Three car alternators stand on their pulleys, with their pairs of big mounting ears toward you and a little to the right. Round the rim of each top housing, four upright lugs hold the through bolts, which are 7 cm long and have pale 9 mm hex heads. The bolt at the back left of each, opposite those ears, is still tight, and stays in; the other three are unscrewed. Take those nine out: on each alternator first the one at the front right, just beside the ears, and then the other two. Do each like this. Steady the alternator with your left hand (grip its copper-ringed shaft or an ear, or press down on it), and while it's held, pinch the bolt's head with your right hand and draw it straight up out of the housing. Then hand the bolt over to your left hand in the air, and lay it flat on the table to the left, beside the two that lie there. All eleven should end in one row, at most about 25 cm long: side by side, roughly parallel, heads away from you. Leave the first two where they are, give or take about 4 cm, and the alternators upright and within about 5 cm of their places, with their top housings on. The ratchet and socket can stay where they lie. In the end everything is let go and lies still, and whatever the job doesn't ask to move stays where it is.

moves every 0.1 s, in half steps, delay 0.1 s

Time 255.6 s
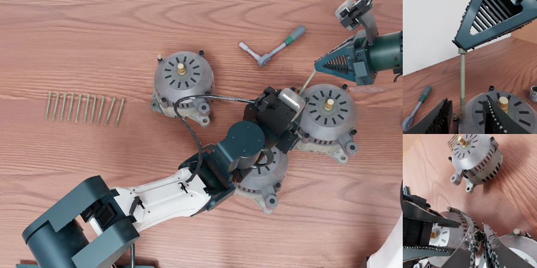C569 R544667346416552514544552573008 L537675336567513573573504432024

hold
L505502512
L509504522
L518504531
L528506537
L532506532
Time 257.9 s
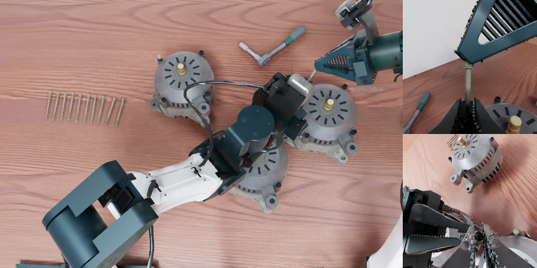C569 R544667346416552515544551574010 L542676343567513573573504432003

R500500500500500500506
hold
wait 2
R502496502 L479500489496496500498
R504494502500502500500 L459500480490492501498
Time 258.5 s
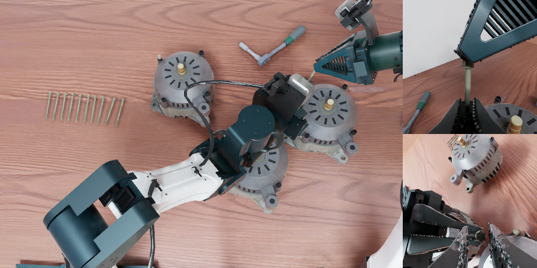C569 R544667346416552515544551574018 L542676343567513573573504432003

R508490504502504500500 L429498480486490503498
R510490503502506500500 L409488483484488499498
R512488501502508498500 L399486489484484497498
R512490501502508498500 L425492488488488497498
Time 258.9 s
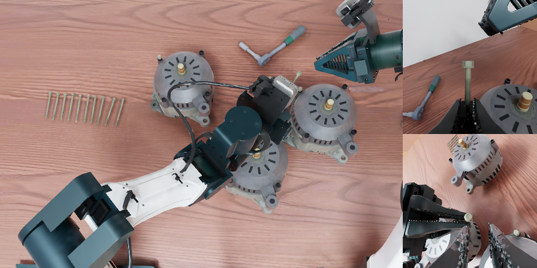C569 R544665346416552516545550574018 L532677341563522575576503435003

R516492501502508498500 L427500488486492499498
R520496499502510496500 L419508490484492501498
R524498499502512496500 L407508493482490501498
R522504497498510496500 L431500492488494497498
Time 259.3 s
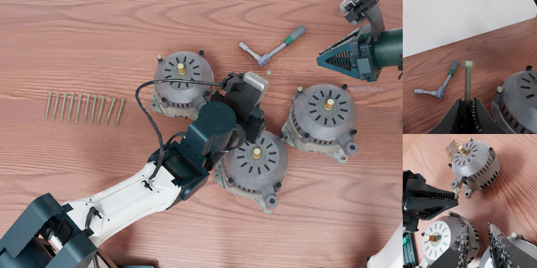C569 R544662346417552519546547575018 L520677342558529577580501440003

R524510493496510496500 L435502491486496497498
R526516493498512494500 L427512490482496499498
R530516490500514492500 L415514493482494501498
R526514491496512494500 L437506489488496499498
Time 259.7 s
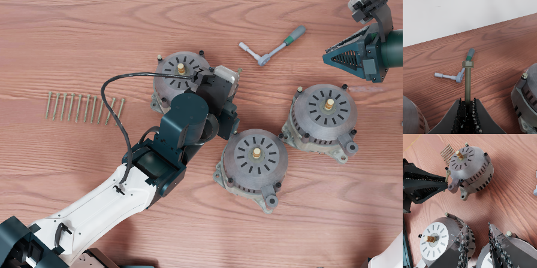C569 R546658345419552526551541576018 L505678343551537577584498445003

R524514491496512494500 L439510489488496499498
R526520493496512494500 L431516492484496501498
R528520490498514492500 L418518494482494503498
R526518491496512494500 L442510493488498501498
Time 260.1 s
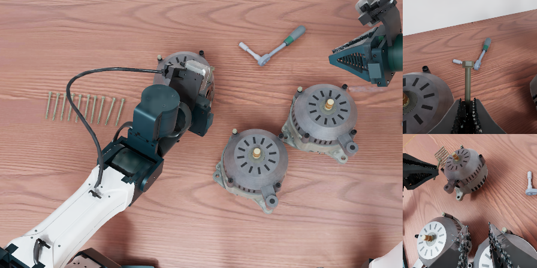C569 R548657344421553531554538575018 L495678345547543577586495450003

R526518491496512494500 L446506495490500503498
R526520491498512492500 L440506495490500503498
R528522490498514492500 L426500502490498505498
R526522491496512492500 L448488503496502502498
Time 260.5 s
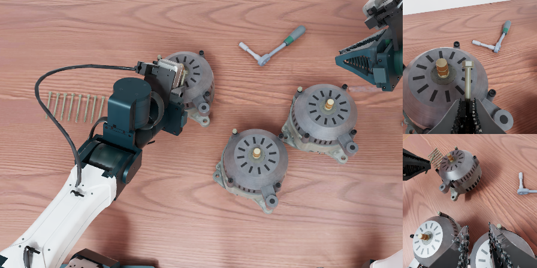C569 R550655342424554537559532574018 L479683345540554574590492457003

R526522491496512494500 L452482507498502502498
R528524492498512492500 L446484507496502502498
R530524490498514492500 L430490510492498504498
R526524493496512494500 L450492509496502504498
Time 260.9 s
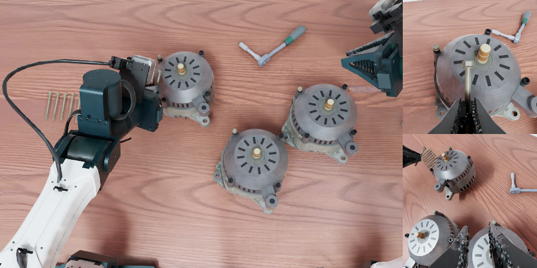C569 R553654340427554542563527573018 L467684347535560572592491462003

R526524493496512494500 L453498511494502504498
R528526492498514492500 L445506511490502507498
R530524490498514492500 L431508514490498509498
R526524493496512494500 L451502513494500506498
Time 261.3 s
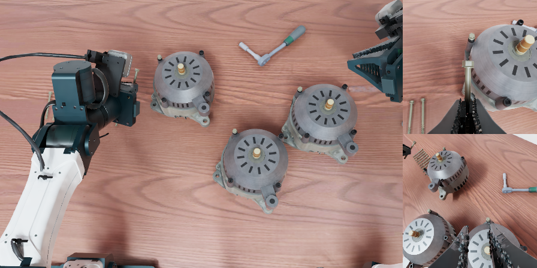C569 R555652339431555547566522572018 L456686349530567568594491467003

R528524494496512494500 L451502511494502506498
R530528494496514492500 L443506513492500506498
R532528492498516492500 L429512516490496509498
R528526492496514494500 L449508513492500508498
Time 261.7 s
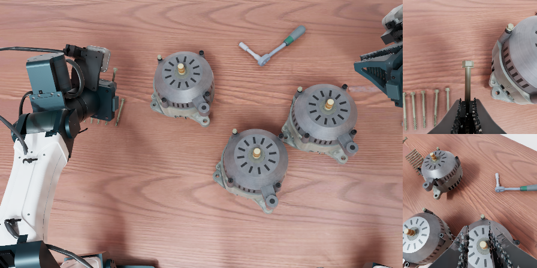C569 R557651337435555552570516570018 L444688351525572565596492472003

R528526492496512494500 L447510513492500508498
R530530494496514494500 L441514513490498509498
R532530492498514492500 L427520516489496511498
R528528492496512494500 L447516511492498508498
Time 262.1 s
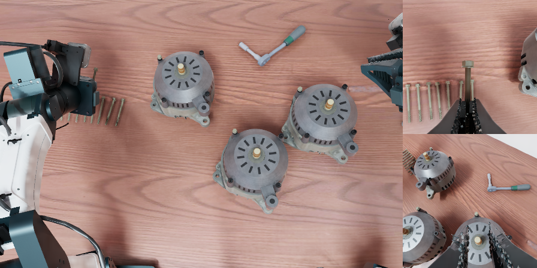C569 R559650335439555557573511567018 L433691353520578560597494476003

R528528494496512492500 L445518513493498510498
R530530496496514492500 L437524511489494513498
R534530494495516490500 L423532514487492513498
R532530494496514492500 L438528509489494513498
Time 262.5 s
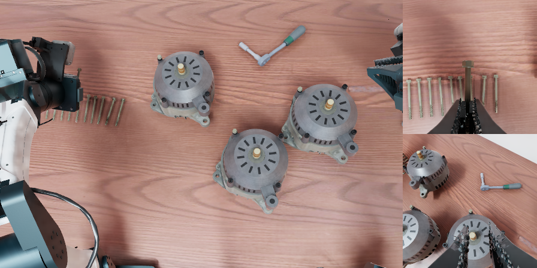C569 R561650334443555561575507565018 L424694355516581556598495479003

R532530496496514492500 L440530509489494513498
R534532496494514492500 L436534509489494513498
R536532496494516492500 L424542510487492513498
R532532496494514492500 L440536505489494511498
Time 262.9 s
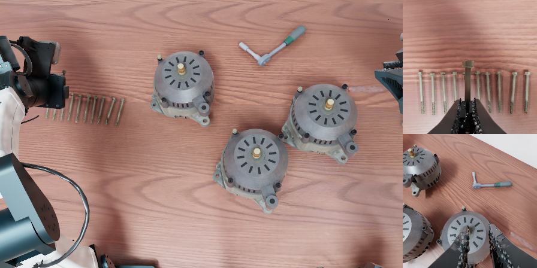C569 R564649332448555565578502562018 L414699357510585551599498484003

R532536500492512492500 L446540505489496511498
R534538504490512493500 L444544507491496511498
R538540506488514493500 L436556507489496511498
R534538504488512493500 L448546505490496509498
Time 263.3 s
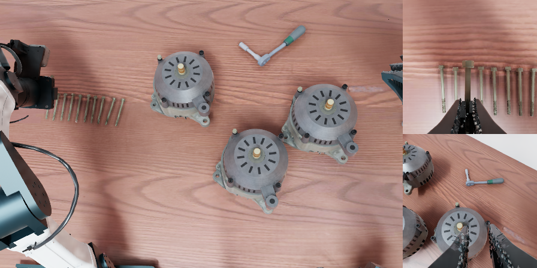C569 R566649331453557568581498558018 L403708358504589545599501489003

R530538506488510495500 L452546509494500506498
R525536509486508497500 L456544510
R523536511486506499500 L456548510498502502498
R523534513486506499500 L466546504
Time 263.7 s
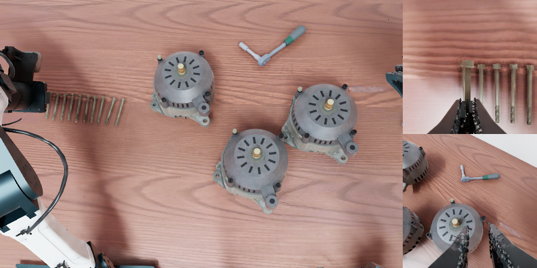C569 R568650331456559568583497556018 L395717359502591541600502490003

R523530515488506497500 L474534507
R523524513490504497500 L486518509
R521522511492504496500 L492514508504506500498
R519524511492504498500 L493514510504506498498
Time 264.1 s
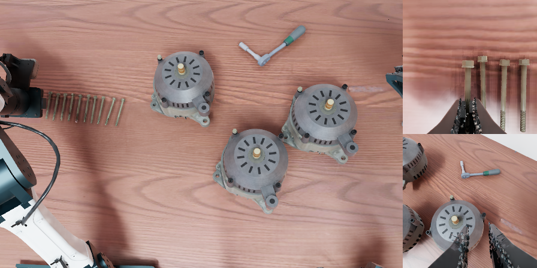C569 R569651332456561566583499556018 L390723359502592539600502490003

R519524511492504498500 L492518508504506496498
R519524513492504498500 L494518506504504496498
R517520511492504498500 L496516508504506496498
R510510505 L496514508504506496498
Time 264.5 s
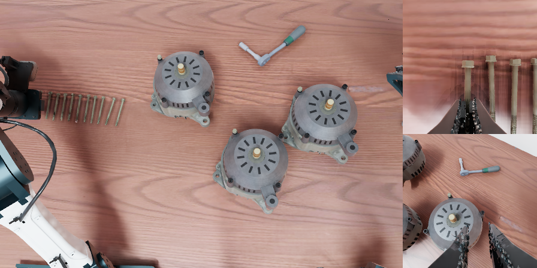C569 R570653333456562565583500555018 L389725359504592539599501489003

R508504504 L496514508504506496498
R506504504 L500510506504504498498
R506506502 L502506508
R504504502 L504502508
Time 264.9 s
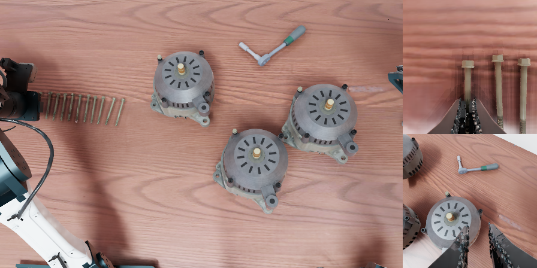C569 R571654333457563565584500555018 L388727359505592539599499488003

L506504506
L506504504
L506504504
L506504502
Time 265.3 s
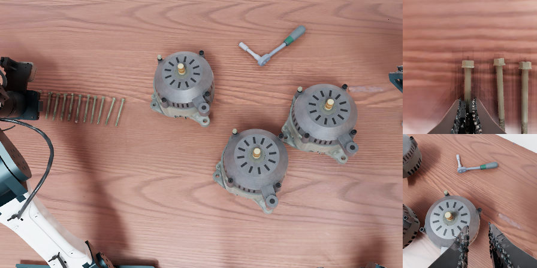C569 R571654333458564564584501554018 L387727360505592540599500488003

L506506500
L506506498
L504504498
L504504498
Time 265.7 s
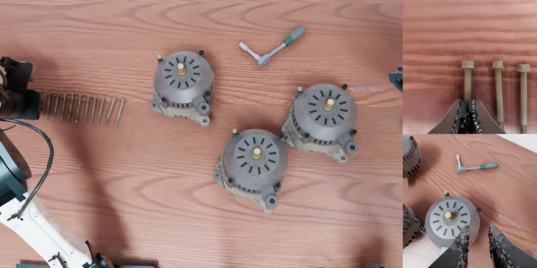C569 R571654333458564564584501554018 L388727360506591541599499487003

L504504498
L504504498
L504504498
L502504496
L502504496
L502504496
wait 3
L500500500500500500514
L500500500500500500513
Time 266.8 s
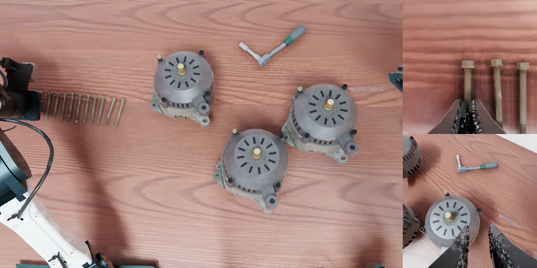C569 R571654333458564564584501554018 L388728360506591540599499487004

L500500500500500500509
hold
hold
hold
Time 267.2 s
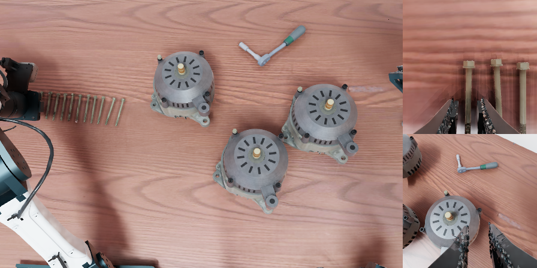C569 R571654333458564564584501554018 L388728360506591540599499487014

L500470500
L500440500
L498432504
L494402508508500506500
L493376512512500507500
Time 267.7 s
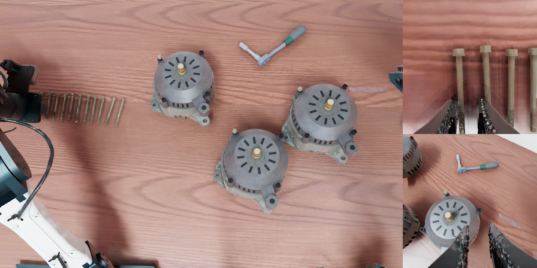C569 R571654333458564564584501554018 L390727357509593535599495487014

L493356510515500509500
L489376517517500511500
L500392498515500509500
L511408475510500505500
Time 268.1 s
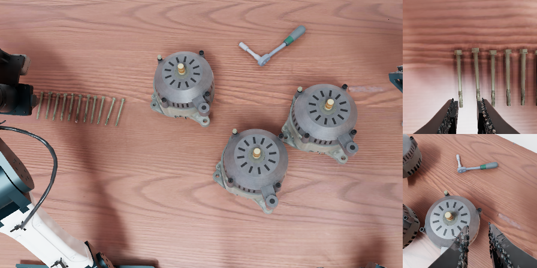C569 R571654333458564564584501554018 L391713356509593537599496487014

L518410463508500506500
L520420461508500506500
L510442471506498504500
R500500500500500500540 L508456472504498502540
